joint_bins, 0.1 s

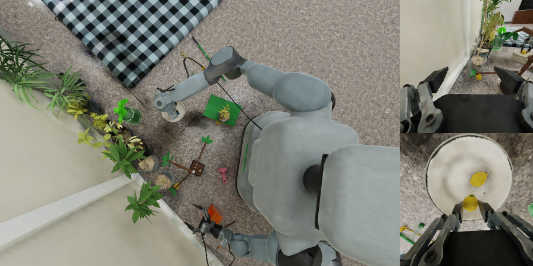R joints -17 61 -43 58 -41 1 -64, 518 -254 66, 9 -13 -99, 82 58 0, 35. L joints 110 -74 -52 -97 -19 -21 33, 303 334 231, 92 -28 -28, -30 -96 -2, 101. Camera 286 -44 1251, 2 -6 -100, -99 -15 -1

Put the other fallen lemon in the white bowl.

127 130 127 123 127 129 131 72 128 128 128 128 128 128 128 255
